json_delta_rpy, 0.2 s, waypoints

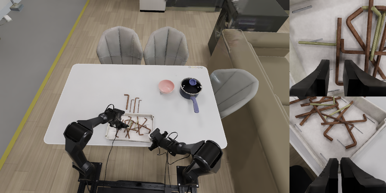R 203 -80 54, 48 50 -72, 72 -69 0, 2. L 275 158 35, 6 -2 -100, -32 -95 0, 20. Camera -140 -42 1045, 56 2 -83, 4 -100 0

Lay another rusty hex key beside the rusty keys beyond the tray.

{"right": {"position": {"x": -0.9, "y": -0.9, "z": -1.8}, "rotation": {"roll": -0.4, "pitch": 0.5, "yaw": 0.1}, "grip": 0.03}, "left": {"position": {"x": -1.0, "y": 0.4, "z": 0.0}, "rotation": {"roll": 0.1, "pitch": 0.4, "yaw": 0.0}, "grip": 0.24}}
